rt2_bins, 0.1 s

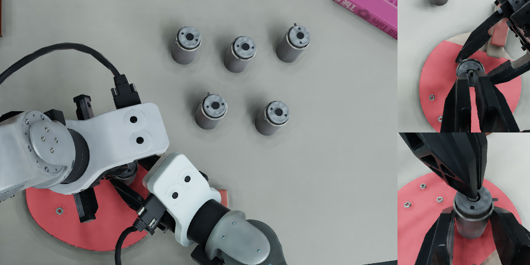R 277 -42 45, 60 69 -40, 75 -66 -1, 32. L 279 -37 81, 12 -49 -86, -97 -23 0, 4. Camera 147 -3 733, 24 -17 -96, -6 -98 16

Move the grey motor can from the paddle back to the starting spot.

0 128 128 128 128 128 128 166 128 132 129 128 127 128 251
